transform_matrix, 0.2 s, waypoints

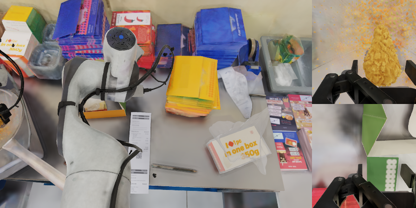R 552 164 63, 21 20 -96, -15 97 17, 65. L 391 602 38, -32 13 -94, 37 93 0, 78. Camera 152 3 753, 41 1 -91, 4 -100 1
right matrix: -0.966 -0.149 0.212 0.552 -0.107 0.974 0.200 0.164 -0.236 0.170 -0.957 0.063; gripper: 0.065
left matrix: -0.870 0.372 -0.324 0.391 0.350 0.928 0.126 0.602 0.348 -0.003 -0.938 0.038; gripper: 0.078

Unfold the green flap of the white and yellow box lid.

right matrix: -0.965 -0.153 0.211 0.553 -0.110 0.973 0.201 0.165 -0.236 0.171 -0.957 0.059
left gripper: 0.077
